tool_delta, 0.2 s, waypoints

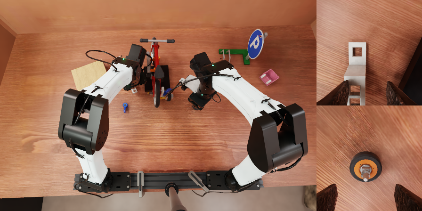R 159 712 257, 0 100 0, 68 0 74, 60. L -128 738 359, -11 96 27, 91 -1 41, 41. Camera 786, -2 95 32, 100 2 0

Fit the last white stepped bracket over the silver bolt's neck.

R500500500500500500501 L490487510502496499501
